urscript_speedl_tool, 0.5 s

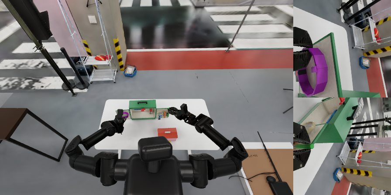R 186 1022 656, -60 42 68, 75 0 67, 11. L -300 1102 638, -26 60 75, 96 26 12, 4. Camera 1263, -2 79 62, 100 2 0

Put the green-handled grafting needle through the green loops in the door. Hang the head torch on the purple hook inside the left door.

speedl(in_tool([-0.026, 0.001, 0.011, 0.00, 0.00, 0.00]), a=5) # right
rq_move(255) # right
speedl(in_tool([0.000, 0.000, 0.000, 0.00, 0.00, 0.00]), a=5) # left
rq_move(255) # left
